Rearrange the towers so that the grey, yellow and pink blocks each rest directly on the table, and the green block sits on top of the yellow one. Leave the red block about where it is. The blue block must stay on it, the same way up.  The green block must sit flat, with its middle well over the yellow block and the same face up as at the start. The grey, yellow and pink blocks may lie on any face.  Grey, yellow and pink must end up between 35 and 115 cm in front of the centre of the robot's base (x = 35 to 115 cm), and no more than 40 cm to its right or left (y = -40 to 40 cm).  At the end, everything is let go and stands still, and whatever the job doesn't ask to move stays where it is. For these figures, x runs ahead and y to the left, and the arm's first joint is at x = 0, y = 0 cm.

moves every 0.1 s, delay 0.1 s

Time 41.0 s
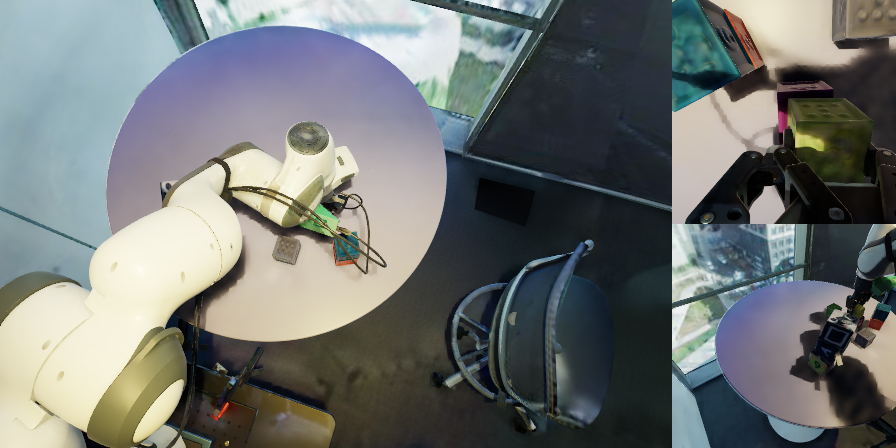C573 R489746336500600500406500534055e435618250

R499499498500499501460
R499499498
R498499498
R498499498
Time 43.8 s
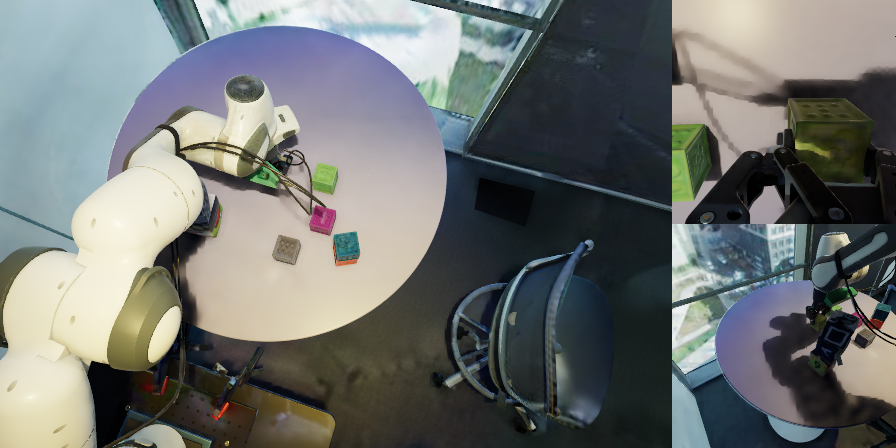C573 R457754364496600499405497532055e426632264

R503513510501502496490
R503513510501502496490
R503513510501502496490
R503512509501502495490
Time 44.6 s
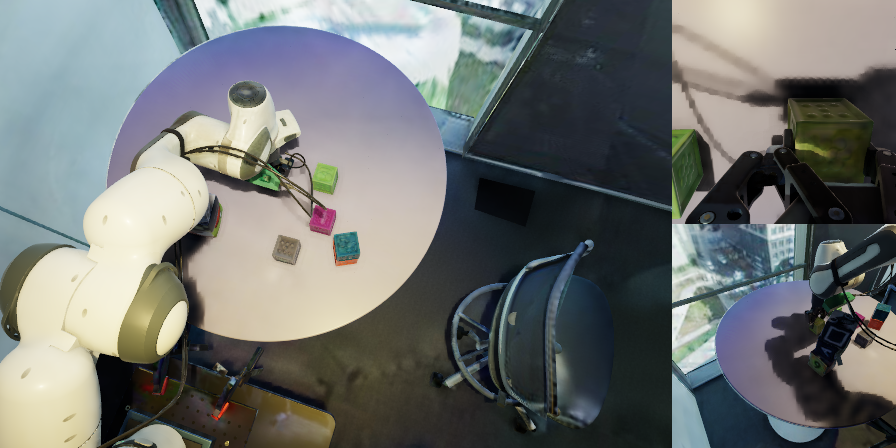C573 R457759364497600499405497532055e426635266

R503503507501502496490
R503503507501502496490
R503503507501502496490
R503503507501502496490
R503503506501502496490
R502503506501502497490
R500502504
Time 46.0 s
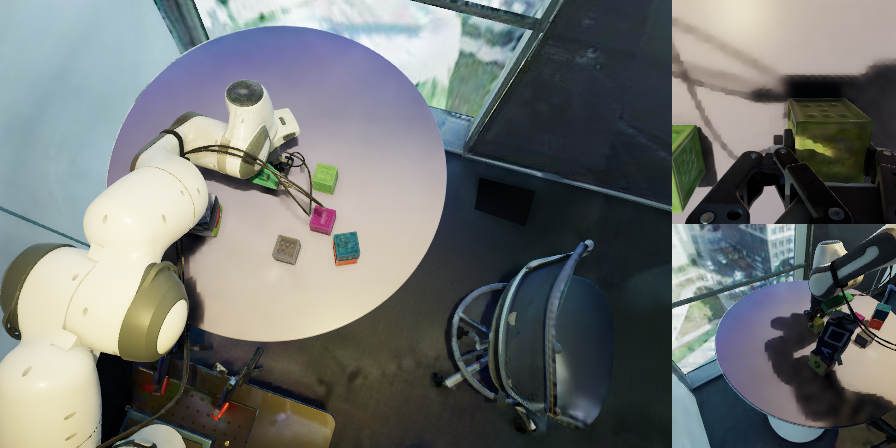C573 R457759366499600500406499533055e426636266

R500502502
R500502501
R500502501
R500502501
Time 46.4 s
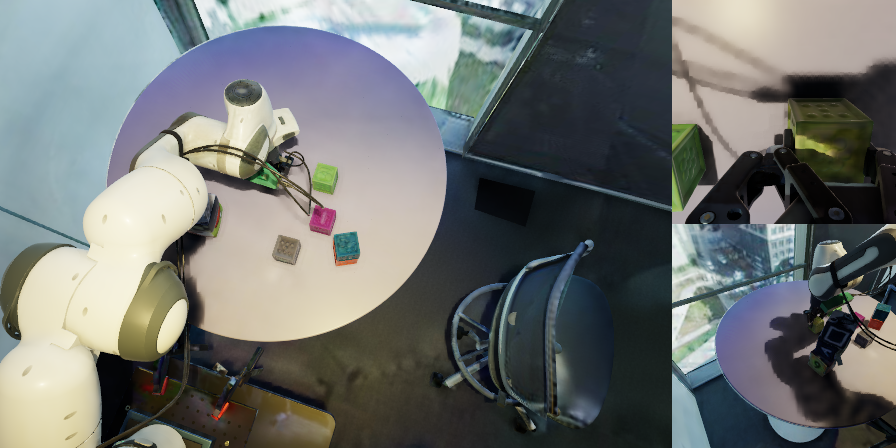C573 R457759366500600500406500534055e426636266

R500502501500500499533
R500502501500500499533
R500502501500500499533
R500502500500500500526
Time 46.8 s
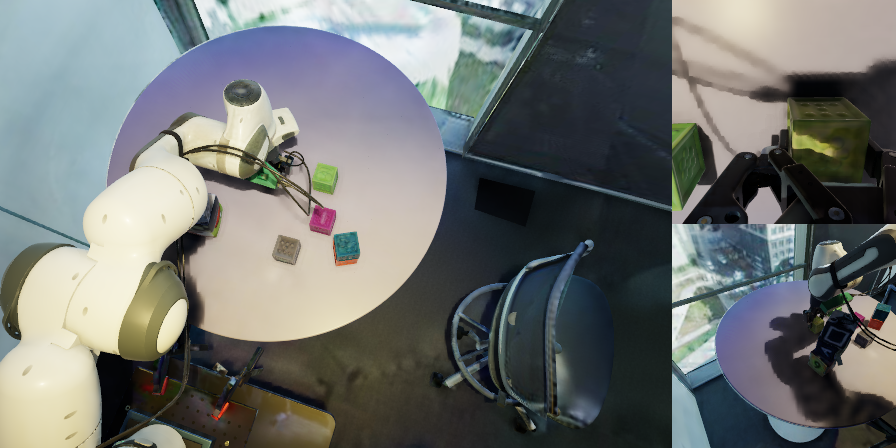C573 R457759366500600500406500534066e426636266

R501500499500500500517
R501499499500500500508
hold
R501499499
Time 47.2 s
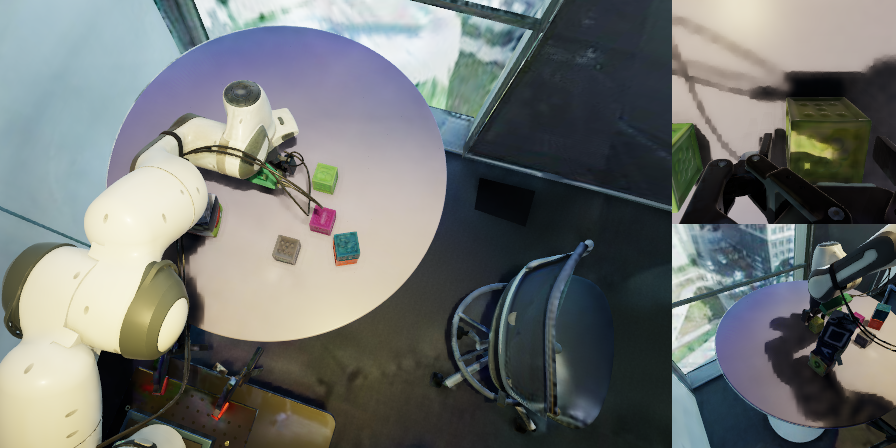C573 R457760367500600500406500534087e426636266

R501499499
R501499499
R501499498
R501499498
R501499498
R501488498
R501477498
R507459497
R512443493499499500500
R526441487498498501500
R539444483497497501500
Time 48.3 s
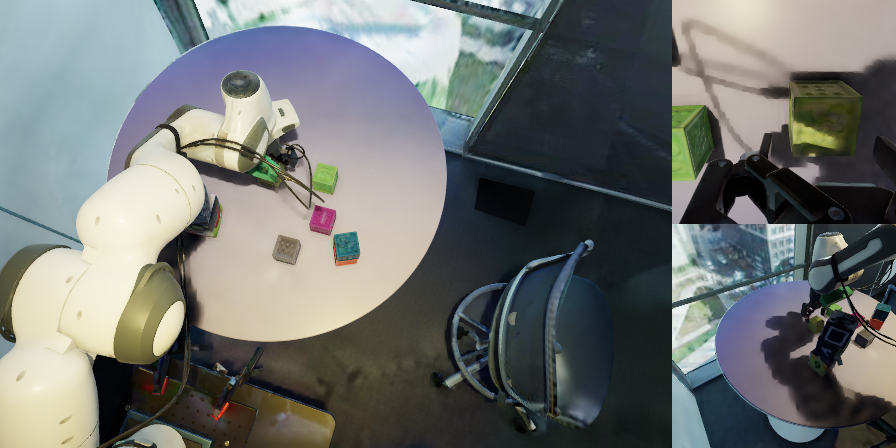C573 R460749369501600502406501534087e427633264

R547463480497496501500
R550480480498495501500
R543493483498495502500
R538500485498495502500
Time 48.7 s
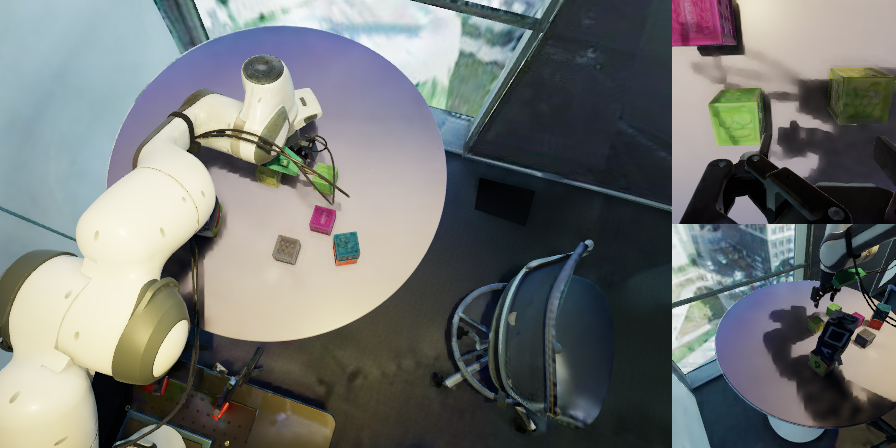C573 R473740365502600502406501534087e430630261

R532503489498495502500
R528504492498495502500
R524505494498495502500
R518504495498496502500
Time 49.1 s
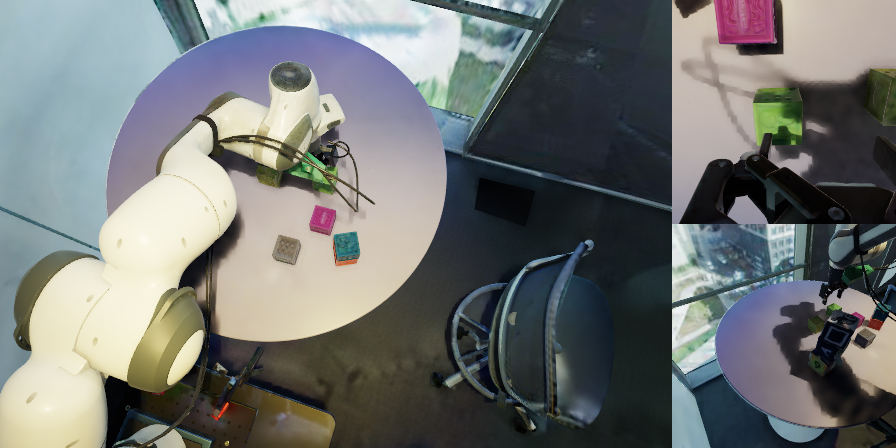C573 R484740362502600501405501532087e434631260

R515503496498496502500
R512502496498496502500
R510501496498496502500
R510500496498496502500
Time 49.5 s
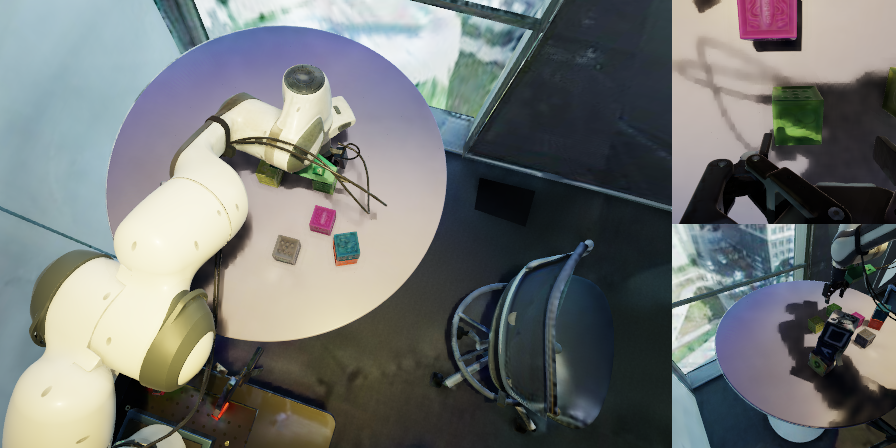C573 R489742362502600501405501532087e437634261

R510500496499496502500
R510500496499496502500
R509501495499496502500
R506500496499497502500
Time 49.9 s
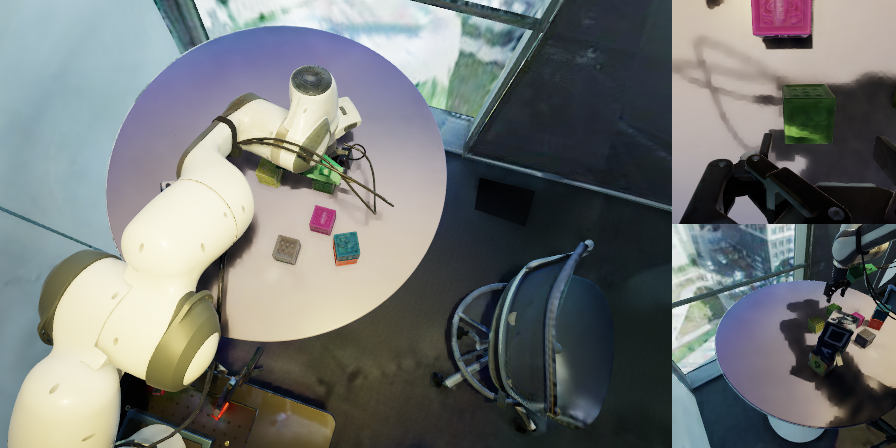C573 R492742361502600501405501531087e438635261

R502500496498497502500
R500499497498497502500
R499499497498497502500
R499498497499497502500
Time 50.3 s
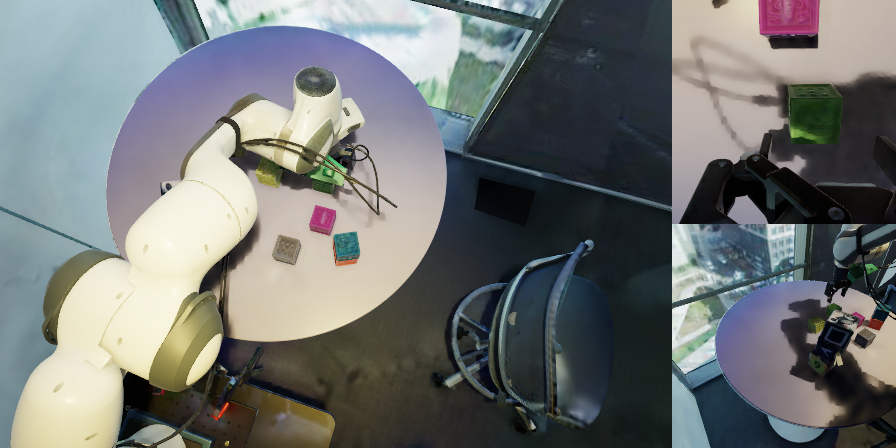C573 R493742361502600501405501531087e439636261

R499499497499497502500
R499499497499497502500
R499499497499497502500
R499499497499497502500
R499499497499497502500
R499498497499497502500
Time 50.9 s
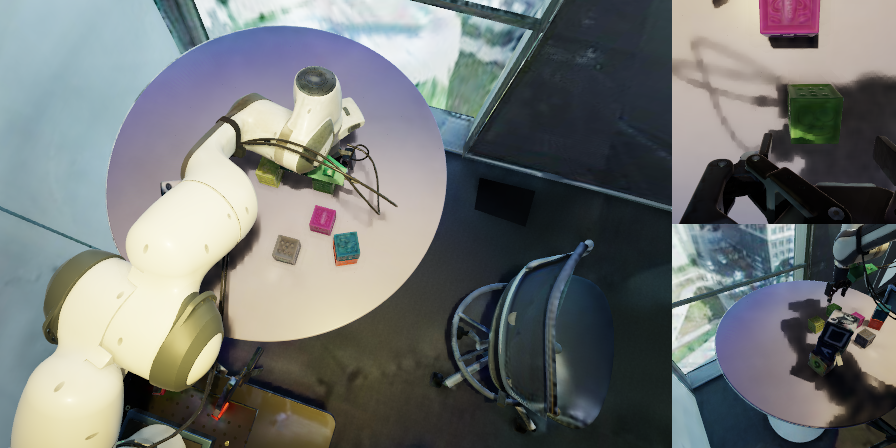C573 R493742361501600500405501530087e439636261

R499499498
hold
hold
R498500500
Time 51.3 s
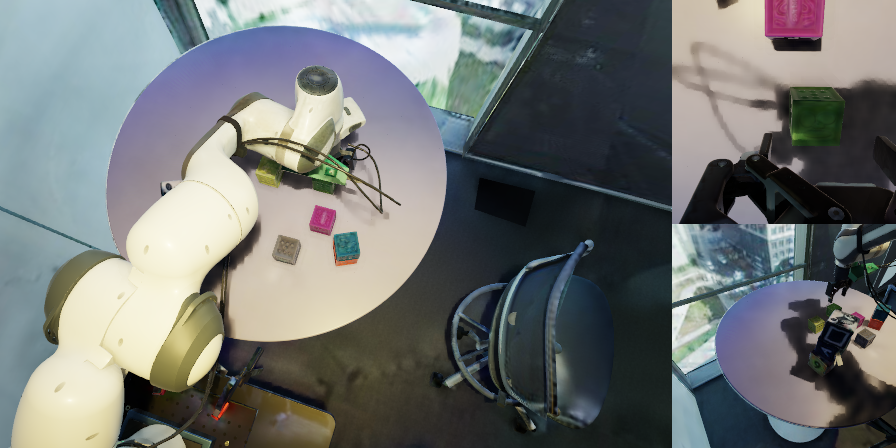C573 R493742360501600500404501528087e439636261

R498500500
R498500500
hold
hold
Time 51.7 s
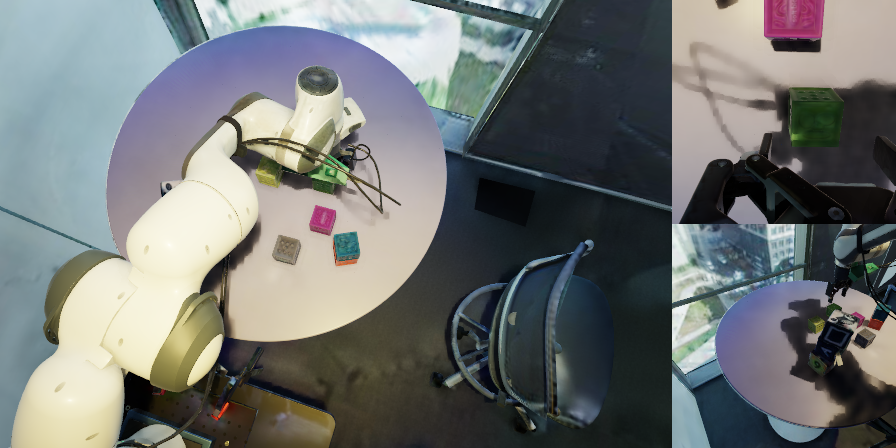C573 R493742360500600500404500528087e439636261

hold
hold
R499508501
R500517501
R501526501
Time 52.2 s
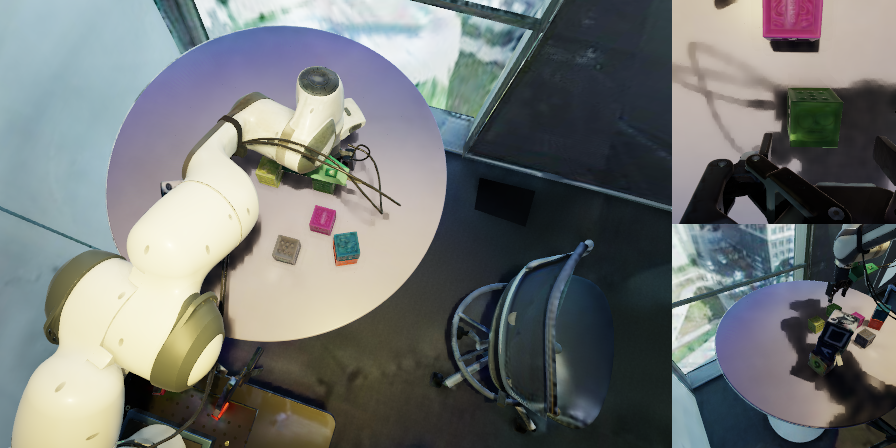C573 R493743360500600499404500528087e439637261

R502530502
R503529504
R503524506
R503518507
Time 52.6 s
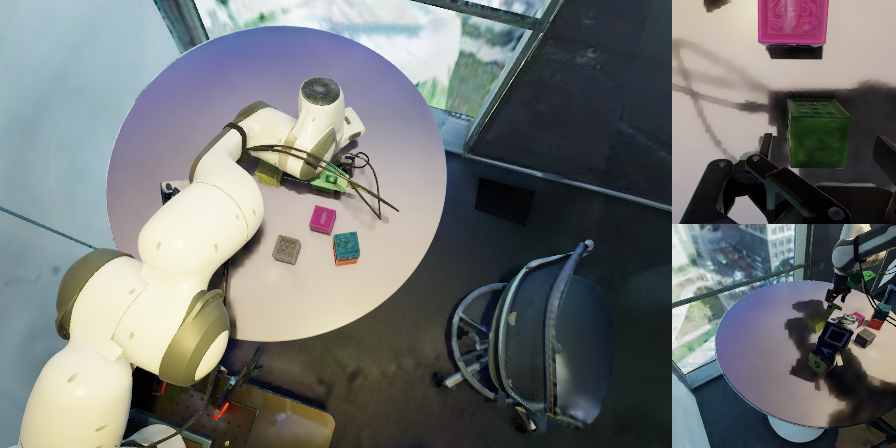C573 R493752359499600498404499528087e440641262

R503513507
R503511506
R503510506
R503510506
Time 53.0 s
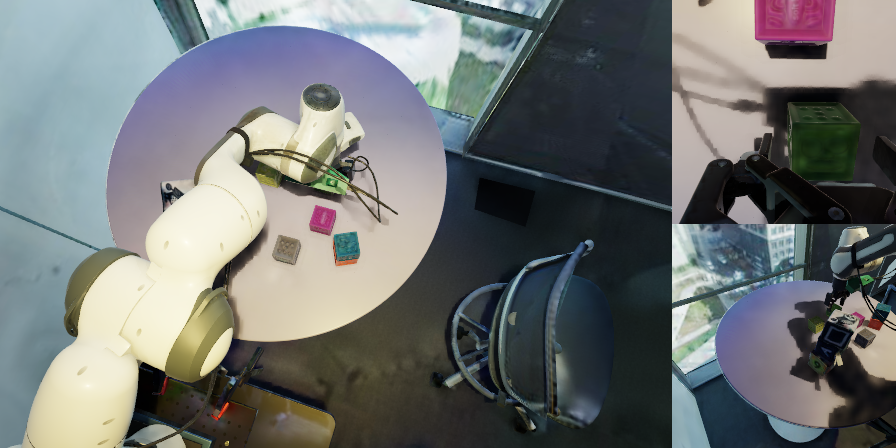C573 R493755359499600498404499528087e441643263

R503511506
R502510506
R502507505
R502504505
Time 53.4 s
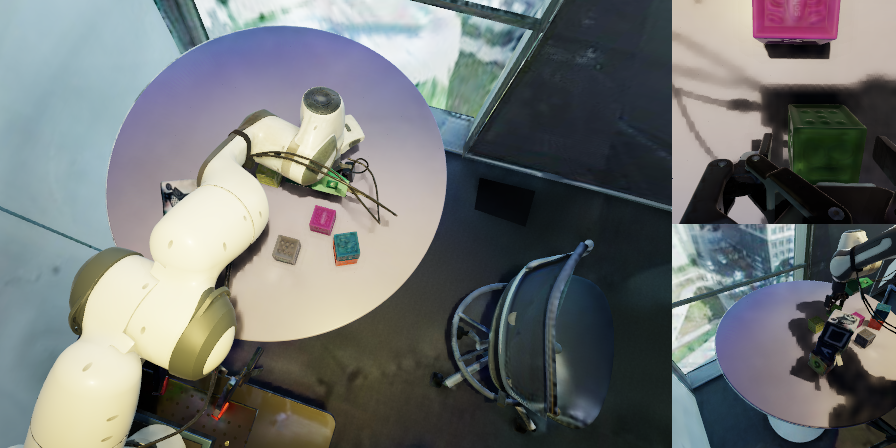C573 R493758359499600498404499528087e441645264

R502502505
R502501505
R502501505
R501501504
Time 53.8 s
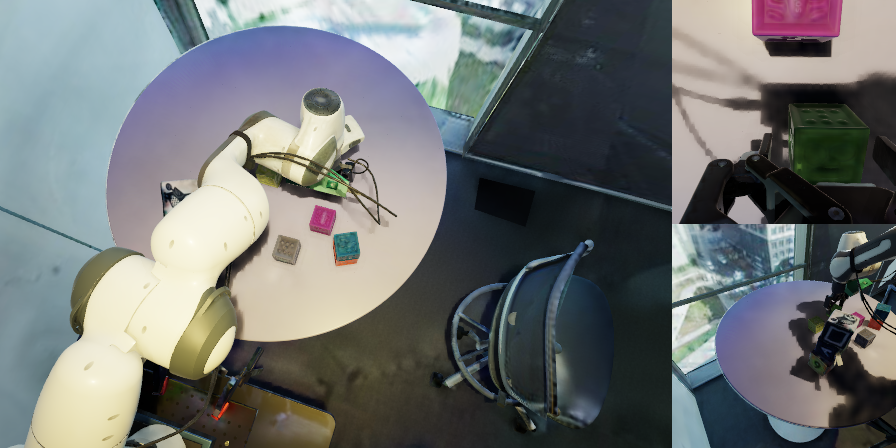C573 R493758360499600499404500528087e441645264

R500501502
hold
hold
hold
